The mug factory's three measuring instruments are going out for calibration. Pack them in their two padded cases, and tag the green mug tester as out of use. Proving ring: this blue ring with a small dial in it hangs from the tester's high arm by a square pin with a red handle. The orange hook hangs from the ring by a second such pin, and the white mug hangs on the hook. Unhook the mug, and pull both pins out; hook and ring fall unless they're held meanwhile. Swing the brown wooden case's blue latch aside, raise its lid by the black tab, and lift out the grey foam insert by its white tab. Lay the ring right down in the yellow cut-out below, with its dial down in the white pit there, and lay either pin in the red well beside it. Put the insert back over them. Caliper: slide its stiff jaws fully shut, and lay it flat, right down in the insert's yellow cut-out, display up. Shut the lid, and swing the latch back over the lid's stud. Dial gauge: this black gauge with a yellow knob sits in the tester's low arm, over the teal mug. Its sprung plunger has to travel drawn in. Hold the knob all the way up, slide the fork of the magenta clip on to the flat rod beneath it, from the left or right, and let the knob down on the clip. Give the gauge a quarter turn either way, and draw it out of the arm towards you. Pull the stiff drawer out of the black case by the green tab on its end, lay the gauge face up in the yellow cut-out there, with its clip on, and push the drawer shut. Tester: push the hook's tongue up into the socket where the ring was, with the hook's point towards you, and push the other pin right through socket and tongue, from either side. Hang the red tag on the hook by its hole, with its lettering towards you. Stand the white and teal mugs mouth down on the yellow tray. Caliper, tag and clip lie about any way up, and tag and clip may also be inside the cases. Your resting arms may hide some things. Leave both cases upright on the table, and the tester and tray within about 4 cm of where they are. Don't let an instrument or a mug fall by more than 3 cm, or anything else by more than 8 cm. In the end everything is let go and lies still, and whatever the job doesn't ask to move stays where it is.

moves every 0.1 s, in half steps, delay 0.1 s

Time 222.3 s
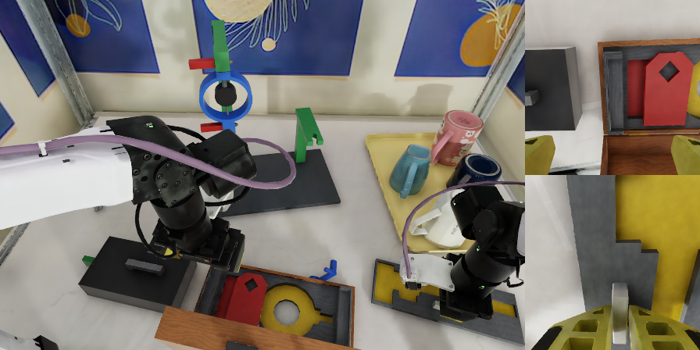C546 R579647310500600502532498595009 L476619318502599511597501475076

R498506500 L559522480486492501500
R498506500 L564526475484494503500
R498506500 L556528474482494505500
R498506498 L537518479486494503500
R498506500 L523518484490496503500
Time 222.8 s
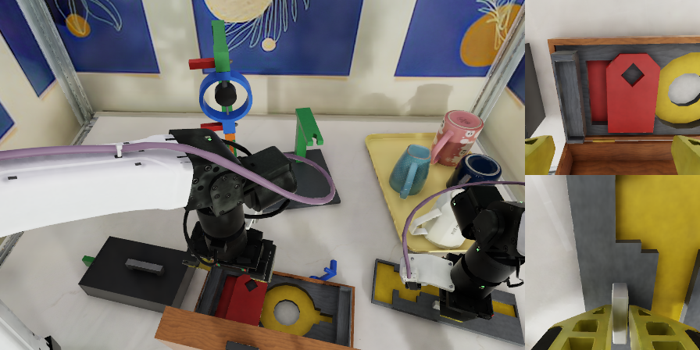C546 R579647310500600502532498595009 L487625316502600505597499477076

R498506498 L515520485492496503500
R498506500 L515526485492498505500
R498506498 L513528485492498505500
R498506500 L509530483490500507500
R498506500 L505530484490500507500
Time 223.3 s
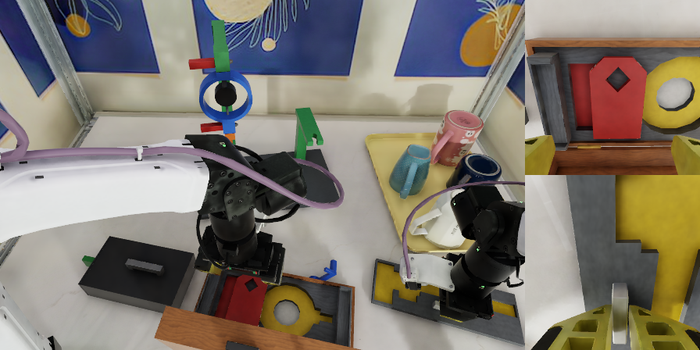C546 R579647310500600502532498595009 L491627316503600503598498479076

R498506500 L503532482490500507500
R498506498 L501532480490500507500
R498506498 L496528478491500509500
R498506498 L494526478491500511500
R498506498 L492522478491500511500
